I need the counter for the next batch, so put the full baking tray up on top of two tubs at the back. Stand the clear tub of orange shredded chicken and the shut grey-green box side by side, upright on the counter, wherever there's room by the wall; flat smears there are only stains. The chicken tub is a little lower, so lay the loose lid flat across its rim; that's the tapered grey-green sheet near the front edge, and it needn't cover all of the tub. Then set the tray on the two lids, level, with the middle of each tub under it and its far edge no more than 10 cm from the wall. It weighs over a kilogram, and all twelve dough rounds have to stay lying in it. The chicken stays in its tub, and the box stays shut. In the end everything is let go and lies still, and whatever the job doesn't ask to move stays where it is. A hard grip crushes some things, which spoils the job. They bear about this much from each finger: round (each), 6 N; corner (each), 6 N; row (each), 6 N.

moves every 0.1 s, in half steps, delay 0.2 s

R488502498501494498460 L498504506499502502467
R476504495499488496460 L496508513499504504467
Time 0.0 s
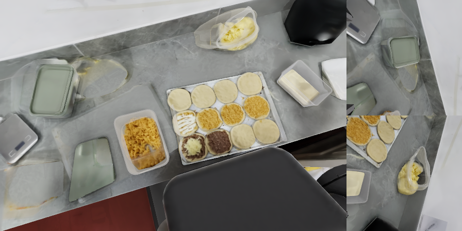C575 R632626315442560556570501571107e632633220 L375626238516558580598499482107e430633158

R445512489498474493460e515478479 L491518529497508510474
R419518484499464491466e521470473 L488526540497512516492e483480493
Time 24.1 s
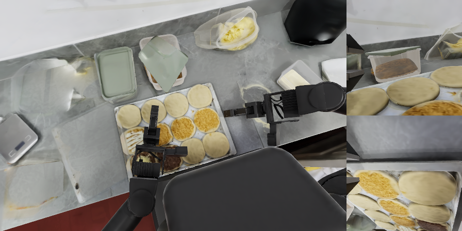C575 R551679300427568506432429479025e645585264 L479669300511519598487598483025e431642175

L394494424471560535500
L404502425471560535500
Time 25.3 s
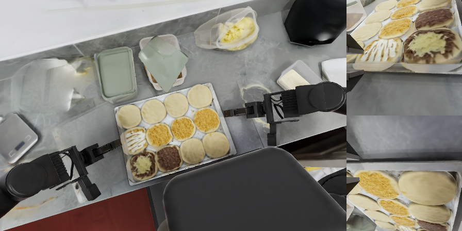C575 R551679300427568506432429479025e645585264 L446678270558568544432570480024e393575196

hold
hold
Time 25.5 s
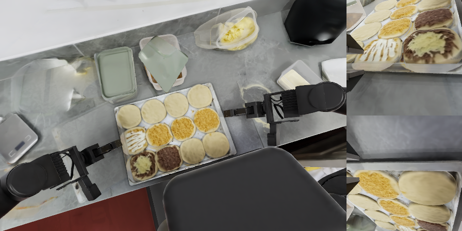C575 R551679300427568506432429479025e645585264 L447679270558568544432571480024e393575196

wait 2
R496508501 L502510501
R494518500498502499500 L504520499
R493522496 L509522497
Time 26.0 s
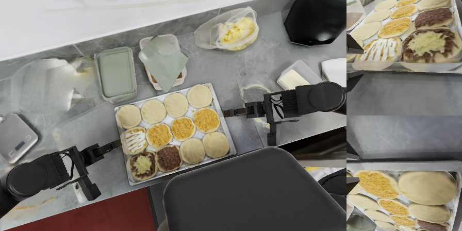C575 R551679300427568506432429479025e645585265 L446679270558569544432570480024e393576196

R494522494 L511520497
R492516493 L513514500
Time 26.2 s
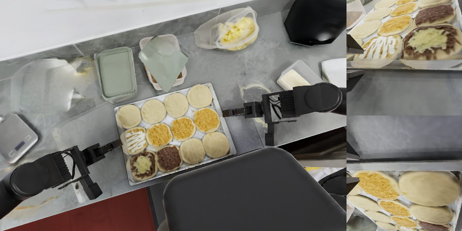C575 R550680301427568506432429480025e644584267 L447681270558569545432570480024e393577197

R492510493 L513510500
R491504495 L513504500
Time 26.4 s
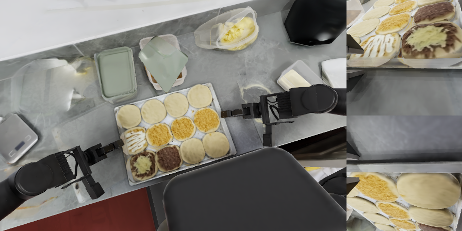C575 R549682300427568506432429481025e642584269 L448682271558569545432570480024e393577199

R491502495 L511502499
R491504495 L509504499
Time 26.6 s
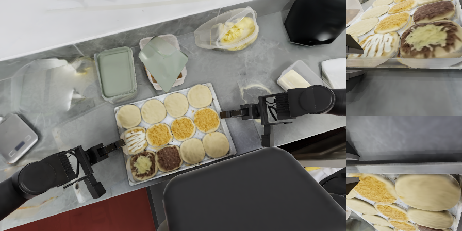C575 R549683300427568506432429481025e642584271 L449683271558569544432570480024e393577200

R493504496 L508506500
R497506497500498500493 L505506497499500498493
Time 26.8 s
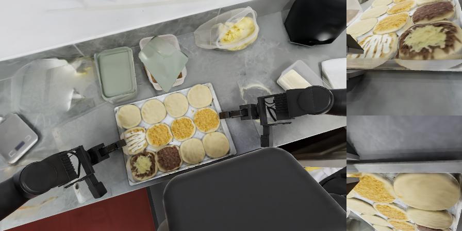C575 R548684299427568506432429481025e641583272 L449684271558568544432570480024e393578201

R502506499500498500494 L501506496498500499494
R508506500500500500478 L497506495498500499478
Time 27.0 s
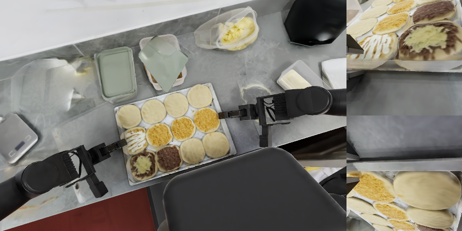C575 R547684299427568506432429481024e641583272 L450684271558568545432571481023e393578202

R508506500500500500481 L496504493500500500481
R504502501500498500488 L499502496500500500488
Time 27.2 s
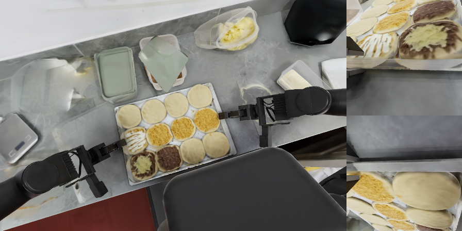C575 R548684299427568506432429481016e640584273 L449684271558568545432571480016e393578202

R502502501501498498488 L501502496498500499487
R500496500501500498488 L502496499498502499487
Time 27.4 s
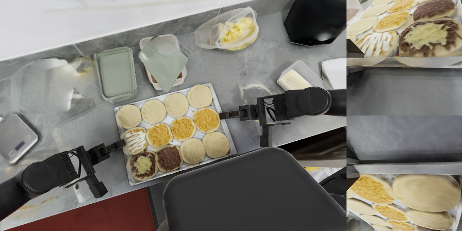C575 R548684299427568506433429481013e640584272 L449685271558568545432571480013e393578202

R496490499 L506490500
R492482500 L508482500
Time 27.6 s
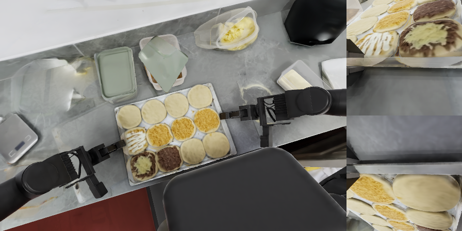C575 R548684299427568506433429481013e641584272 L449685271558568545432571480013e393578202

R489474503 L511474505
R488472505 L510472507
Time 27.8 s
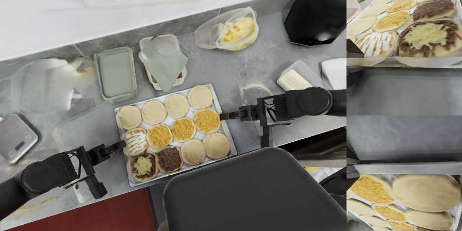C575 R548684298428569505432430481013e641584272 L449684270558569543432570479013e393578201

R486474504 L512474508
R487480502 L511480505
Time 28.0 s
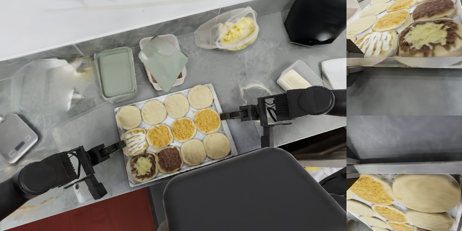C575 R548683298428569505431430481014e642584270 L449683270557570543431569479013e393577200

R489484501 L511486505e499504489
R490488499 L511490503
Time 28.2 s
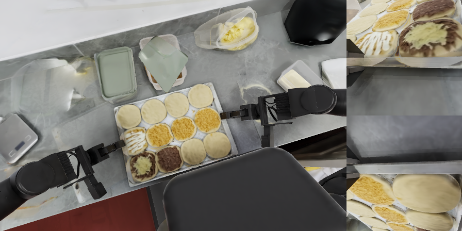C575 R548682299428570506431430481014e642584270 L449682270557570543431569479013e393577199

R487488500 L511490503
R488488498 L512490502
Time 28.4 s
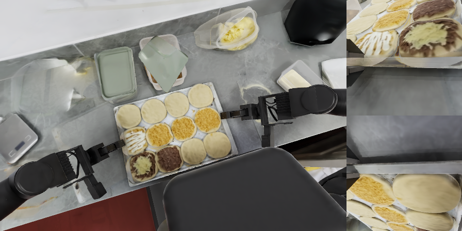C575 R548681299428570506431430481014e642584269 L449681270557570543431569479013e393577198

R488488498 L512490502
R488488498 L512490502
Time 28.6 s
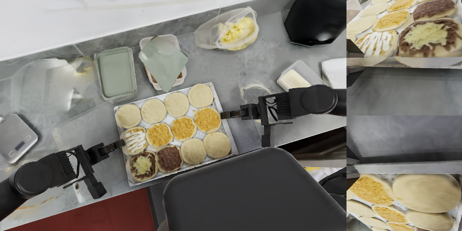C575 R548681299428570506431430481014e643584269 L449681271557570544431569479013e393578198

R488488498 L512490502
R488484490 L516488495
R489480482 L521484487
R493474467 L525474472
R497466455 L528466463
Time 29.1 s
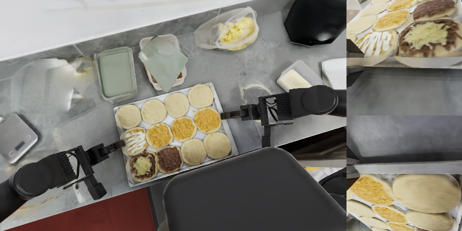C575 R548681298429570506430431481014e643584267 L450681270556570544431569479013e393578196

R496454459 L528452469506500495490
R493444467502498507490 L525440474505502497490
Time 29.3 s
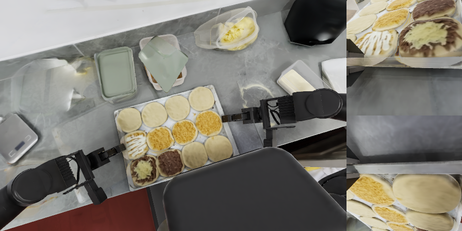C575 R550680294429570506430431481014e646586262 L451680265556571543431569478013e393577192

R489434480502498507490 L522434482
R486428490502498507490 L519430493502504494490
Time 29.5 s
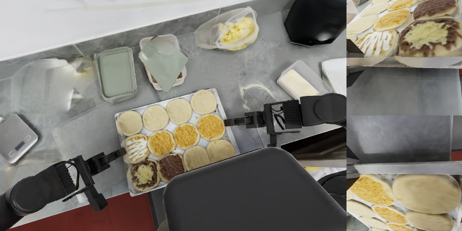C575 R551677290429571506430431482014e649590253 L452677262556570544431569478013e394570192

R482424503502498507490 L515428505504502495490
R482426505500498506490 L514430508
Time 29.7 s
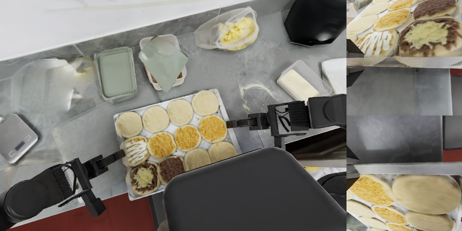C575 R551672288429570506430431482014e650593247 L452671260556571544431569478013e395562194

R476440518502498507490 L509444519503504497490
R471454527503498505490 L503458530504504495490
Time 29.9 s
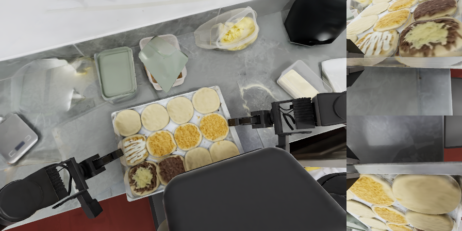C575 R551666289429570506430431482014e651593244 L452665261556570544431569478013e397556195

R469468532 L501472538502504494490
R468478536 L502482540502502494490
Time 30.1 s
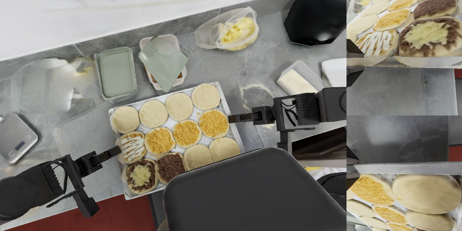C575 R550661291429570506430431481014e651592246 L451661263555571544430568478013e399552195

R469486534 L503488539502502494490
R469488532498496506490 L503490539502502494490
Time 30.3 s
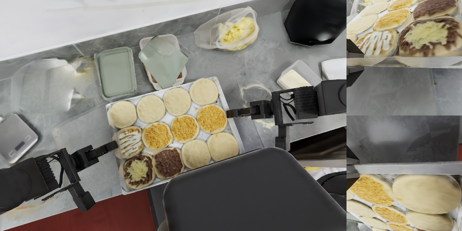C575 R548660296429570507430431481014e650590251 L449659268555570544430568479013e399552196

R469488534498496506490 L502490540502504494490
R469488534 L502492540500504492490
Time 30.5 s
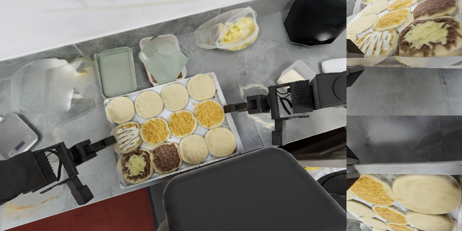C575 R546660300429570507430431481014e648587257 L447659272555571545430568479013e398554198

R469490532 L501492538500502492490
R470490531 L503492537502502494490
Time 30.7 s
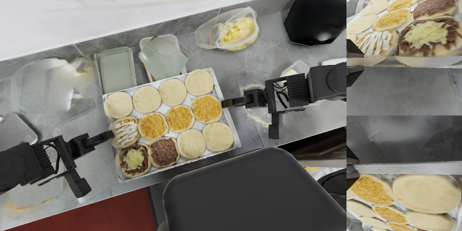C575 R544659304428570507431430481014e646584263 L445659276555571545430568479013e397555200

R469490532 L503490539502502494490
R469488534 L502490540502502494490
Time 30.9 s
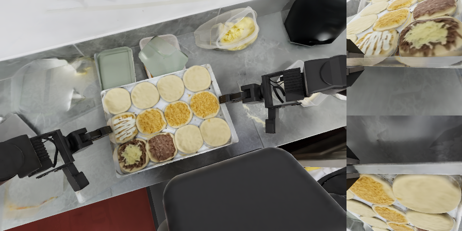C575 R542660308428570506431430481014e643581268 L443660280555571544430568479013e397557202

R468486536 L500490542500502494490
R468486536 L500490542500502494490
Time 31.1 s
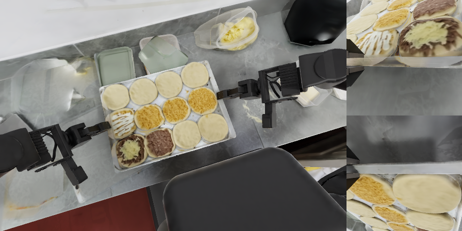C575 R540660312428570506431430481014e640579272 L441660284555571545430568479013e397557206

R466488538 L499490544502504494490e503506537
R466488538 L499490544502504494490e505508537
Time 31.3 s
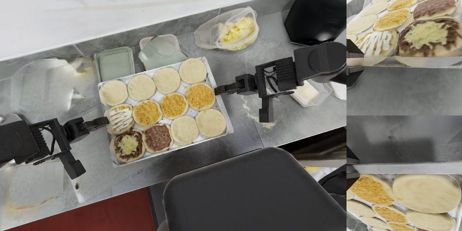C575 R538660317428570506431430481014e637577277 L439660288555570544430568478013e397558210

R459486552 L495490559502502494490
R453486565 L489490572
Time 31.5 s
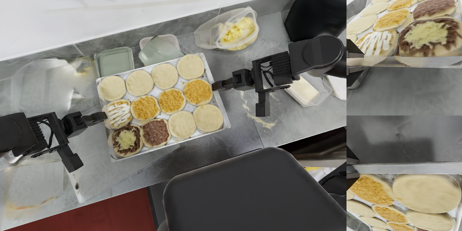C575 R536660321428569506431430481014e634575281 L437660292556570544430569479013e398558214

R448486574 L484492581
R445488577 L483492585
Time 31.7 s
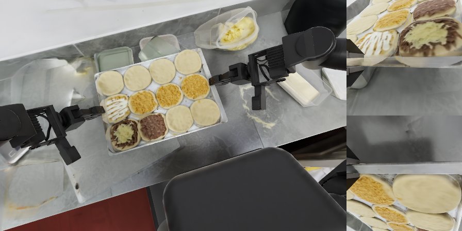C575 R533660327428569506431430481014e629574286 L434659298556570544431569479013e399559219

R445488577 L483494585
R445488577 L485494585
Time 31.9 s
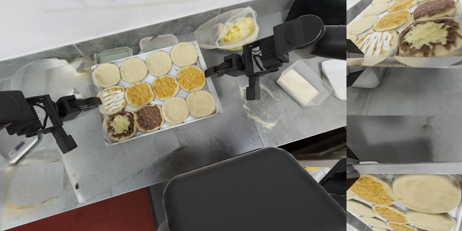C575 R529660335428569506431430481014e621573291 L431659306556570544431569479013e402559227

R459496561 L490504566
R468504543 L494512548
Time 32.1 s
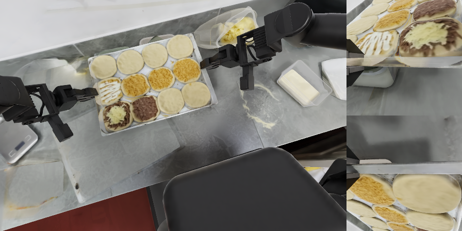C575 R525660344428569506431430481014e614572296 L427659315556570544431569479013e405561235

R482514518 L502520521e509534524
R490516505 L503520509
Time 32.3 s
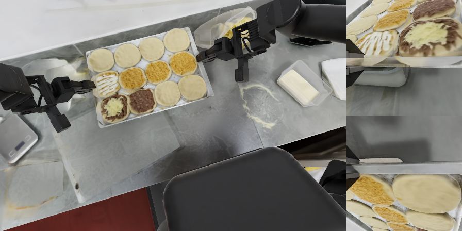C575 R523661350428569506431430481014e607573300 L424660321556570544431569479013e408565241

R496512501 L504516501
R497508503 L501510502
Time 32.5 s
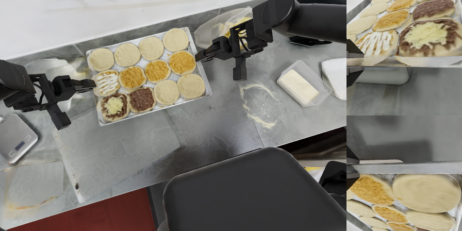C575 R522663351428569506431430481014e605575301 L424663322557570544431569479012e409568243

R496500505 L501504504
R497498503 L503500505
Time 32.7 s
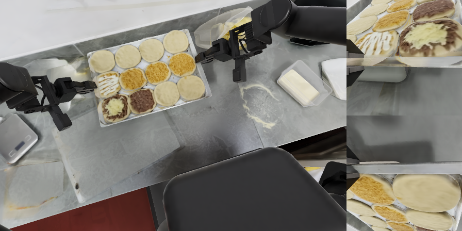C575 R522665351427568505432429481013e605576301 L424664322558569544432570479012e409569243

L503500503
hold
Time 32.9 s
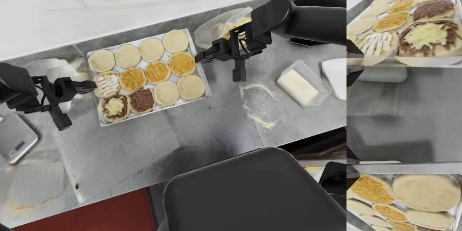C575 R522665351427568505432429481013e604576301 L423665322558568544432571480012e409570244

hold
hold
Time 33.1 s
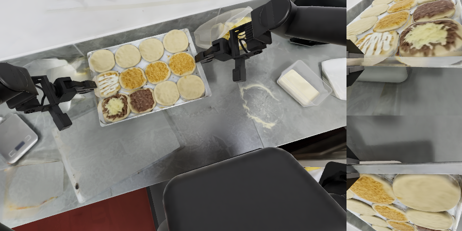C575 R522665351427568505432429481013e604576301 L423665322558568544432571480012e409570244

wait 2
R499496502500500500514 L502496501500500500514
R499492502500500500513 L502492501500500500514
R500494500500500500510 L502494499500500500511
R502498499 L500496500
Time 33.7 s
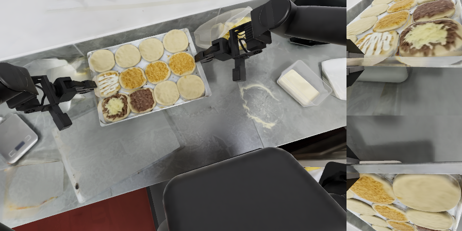C575 R522664351427568505432429480019e604576301 L424665322558569544432570480017e409570244

R511492497 L491490495
R520484498 L484482491
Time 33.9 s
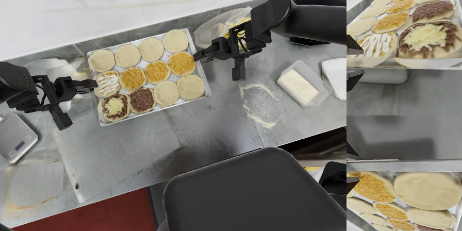C575 R522664352427568505433429480024e604576301 L424664322558569544432570480023e409569244

R537470497 L473468479
R546460493 L465456471
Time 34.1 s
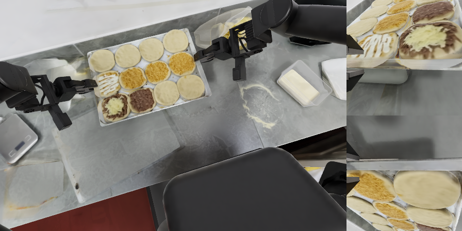C575 R522663351427568505433429480024e605575301 L423663322558569544432570480023e408569243

R551448484 L466442460
R552440474 L472434454
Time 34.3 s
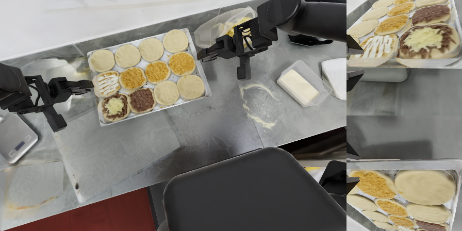C575 R526659351427568505433429480024e608573299 L421660320558569544432570480023e407567241

R548436466 L478430449
R544436465 L482430450
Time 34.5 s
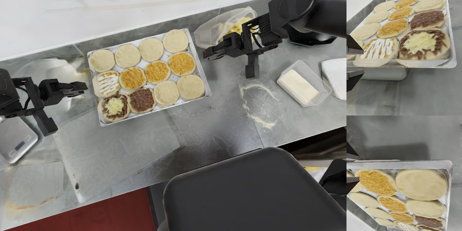C575 R531654349427568505432429480024e614571296 L418655315558569544432570480023e405563236

R531452474 L486448464
R522468484 L490464478
